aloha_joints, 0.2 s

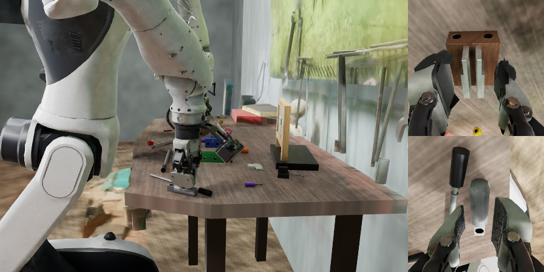R joints 24 -24 -58 -120 73 51 -2, 258 -303 30, -1 0 -100, -53 -85 0, 28. L joints -34 -84 94 -104 38 -7 9, 341 300 46, 0 0 -100, -87 50 0, 38. Camera 214 -1083 336, 10 97 -24, 99 -11 0
[-0.597, -1.473, 1.649, -1.819, 0.666, -0.118, 0.162, 0.32, 0.416, -0.425, -1.011, -2.093, 1.280, 0.884, -0.042, 0.24]

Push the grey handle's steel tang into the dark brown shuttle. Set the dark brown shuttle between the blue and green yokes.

[-0.580, -1.473, 1.646, -1.800, 0.664, -0.119, 0.162, 0.27, 0.431, -0.463, -1.058, -2.078, 1.315, 0.837, -0.062, 0.24]
